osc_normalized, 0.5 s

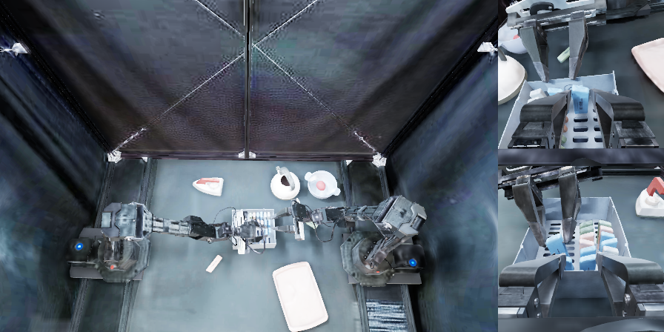R 113 -106 90, -4 93 -38, 100 4 -2, 32. L 78 -68 88, 14 -88 -46, -98 -7 -17, 20. Camera -211 -2 1252, 44 0 -90, 1 -100 1

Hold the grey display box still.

[0.002, 0.005, 0.001, 0.003, -0.009, 0.004, -0.06, 0.006, -0.001, -0.016, 0.000, 0.000, 0.000, 1.00]
